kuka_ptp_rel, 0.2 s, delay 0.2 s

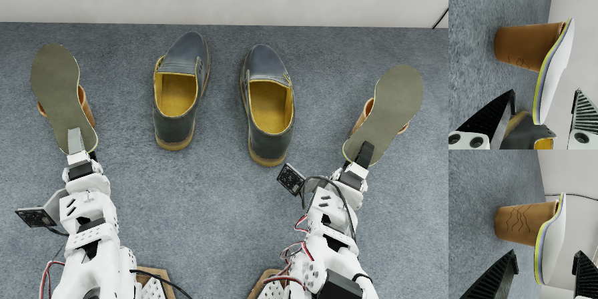R joints 20 -28 87 -37 -1, 201 -212 86, 83 -41 -37, 33 -17 93, 43. L joints -29 -42 89 -25 2, 199 205 86, 85 37 -37, 34 16 93, 45. Camera -6 2 549, 42 -3 -91, 2 -100 4

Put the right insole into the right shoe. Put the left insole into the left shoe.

R: PTP_REL {A1 0.12, A2 -4.87, A3 -0.70, A4 5.61, A5 0.22}
R: GRIP(16.8)
L: PTP_REL {A1 -0.01, A2 -4.61, A3 -0.87, A4 6.10, A5 -0.23}
L: GRIP(16.9)
